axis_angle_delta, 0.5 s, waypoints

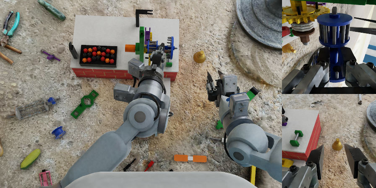R 426 -221 245, 81 9 -58, 12 -99 1, 33. L 493 -56 301, 84 -22 -50, 51 -2 86, 13. Camera 104 12 1201, 26 0 -97, -1 -100 0

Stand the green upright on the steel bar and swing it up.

right position: -0.1 0.0 -0.1; gripper: 3.4
left position: 2.0 -0.2 0.0; rotation: 0.17 -0.61 0.78 0.4; gripper: 0.0
